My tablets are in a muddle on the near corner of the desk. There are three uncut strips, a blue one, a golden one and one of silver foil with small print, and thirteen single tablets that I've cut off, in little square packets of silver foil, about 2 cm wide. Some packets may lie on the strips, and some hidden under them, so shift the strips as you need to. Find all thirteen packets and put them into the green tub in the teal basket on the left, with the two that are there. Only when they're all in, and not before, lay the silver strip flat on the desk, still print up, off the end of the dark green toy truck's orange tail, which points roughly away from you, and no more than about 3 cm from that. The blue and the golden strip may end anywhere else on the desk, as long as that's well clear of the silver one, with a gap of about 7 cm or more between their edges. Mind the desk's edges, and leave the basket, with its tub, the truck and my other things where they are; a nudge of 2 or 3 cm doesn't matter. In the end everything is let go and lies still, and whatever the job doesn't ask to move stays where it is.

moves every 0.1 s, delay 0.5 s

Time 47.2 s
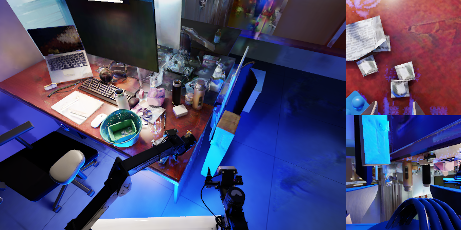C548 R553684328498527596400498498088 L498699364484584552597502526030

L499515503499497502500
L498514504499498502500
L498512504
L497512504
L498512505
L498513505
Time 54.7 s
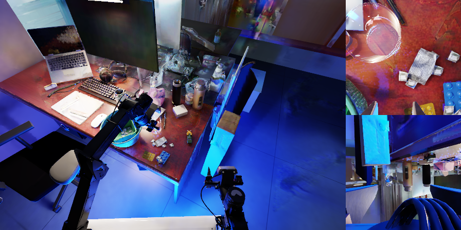C548 R553684328498527596400498498088 L472673380523593529578500438030

L515531496498506500500
L506514499
L503506500
L502503499
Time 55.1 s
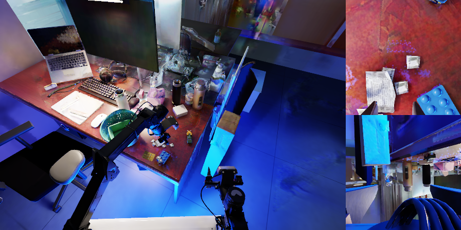C548 R553684328498527596400498498088 L491688373530594515546500411030

L502502498
L502502498
L502502498
L502502499
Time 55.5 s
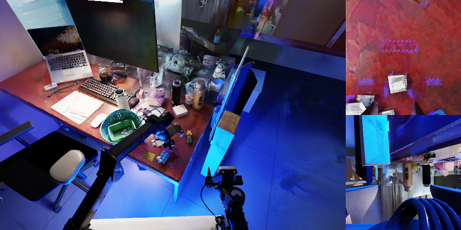C548 R553684328498527596400498498088 L496698371530595512539500408030

L501502499
hold
hold
hold
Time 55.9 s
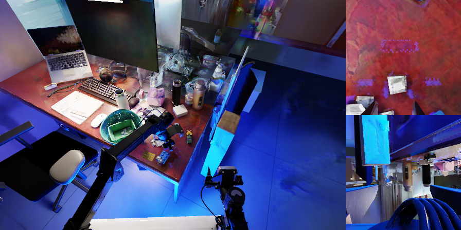C548 R553684328498527596400498498088 L496698371530595512539499408030

hold
L501502501
L502505503
L502508503
